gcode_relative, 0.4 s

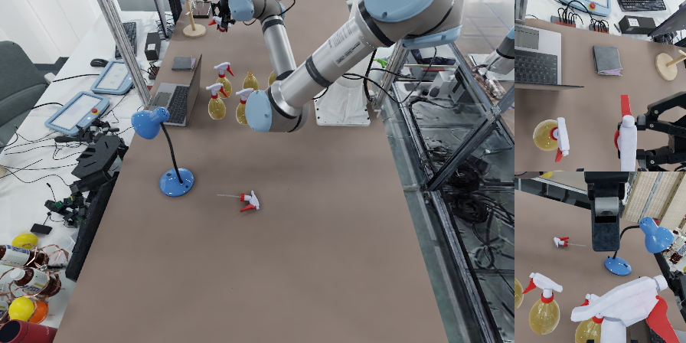R 572 -136 341, 15 82 -55, 96 0 27, 35. L 547 -64 410, 26 -48 -84, -13 -88 46, 49. Camera 368 1117 1009, 3 -58 -82, -100 -3 -1

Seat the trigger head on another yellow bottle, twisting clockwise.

T1 G91 G1 X-2.1 Y5.0 Z8.7 A-0.3 B0.2 C0.1 S16.0
T2 G91 G1 X0.0 Y-0.1 Z-0.6 A0.3 B-0.2 C0.2 S49.3
